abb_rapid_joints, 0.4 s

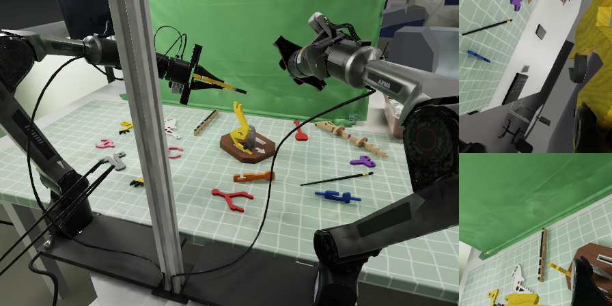R joints 30 61 -54 -22 19 68, 320 -139 329, 85 38 -37, 5 -75 -66, 24. L joints -18 76 -55 -80 50 -15, 284 30 283, 33 -89 -33, 42 -17 89, 8. Camera -390 -207 531, 81 25 -54, 29 -96 0
T_ROB_R: MoveAbsJ [30.4,60.9,-54.5,-21.6,19.0,67.5], vmax, fine, tool0;
T_ROB_R: g_MoveTo 24.4;
T_ROB_L: MoveAbsJ [-18.0,76.2,-55.1,-79.9,49.7,-14.9], vmax, fine, tool0;
T_ROB_L: g_MoveTo 8.0;

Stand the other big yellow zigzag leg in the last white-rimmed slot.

T_ROB_R: MoveAbsJ [32.5,60.2,-50.8,-36.3,11.0,61.4], vmax, fine, tool0;
T_ROB_R: g_MoveTo 23.1;
T_ROB_L: MoveAbsJ [-17.9,76.3,-55.1,-80.0,49.8,-14.7], vmax, fine, tool0;
T_ROB_L: g_MoveTo 0.0;
